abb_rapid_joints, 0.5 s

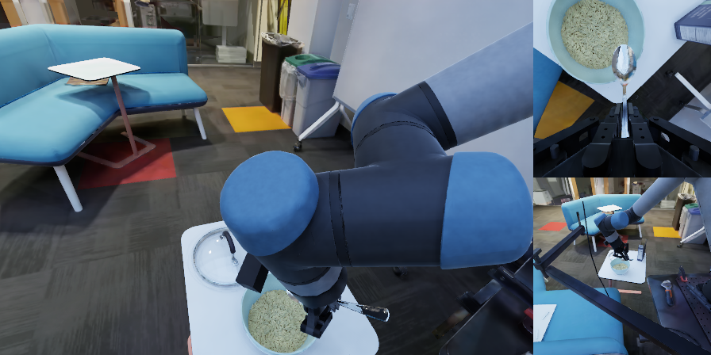R joints -135 -55 99 -110 -109 15, 332 405 170, -5 -50 -86, 56 -73 39, 7. Camera 228 639 543, 65 -49 -59, -53 -84 11
MoveAbsJ [-135.4,-55.5,99.1,-109.6,-108.6,15.4], vmax, fine, tool0;
g_MoveTo 7.3;

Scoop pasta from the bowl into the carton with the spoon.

MoveAbsJ [-135.0,-54.2,97.3,-107.2,-109.2,15.1], vmax, fine, tool0;
g_MoveTo 0.5;
